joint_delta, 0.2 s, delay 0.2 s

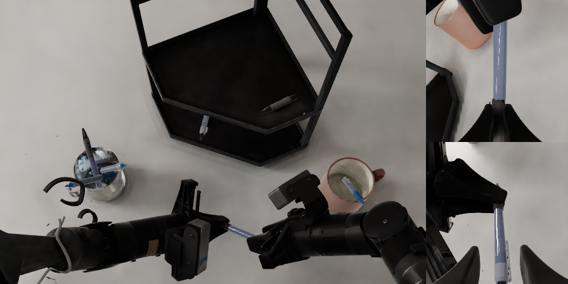R joints 18 80 -35 60 51 -63, 198 -87 128, 3 69 -72, 62 -58 -53, 36. L joints -47 98 -27 27 -38 31, 221 -17 88, 37 -76 -53, -81 2 -59, 11. Camera 3 -32 980, 38 5 -92, 12 -99 0

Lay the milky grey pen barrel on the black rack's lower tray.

R496504500501504490464 L498500500496501501489
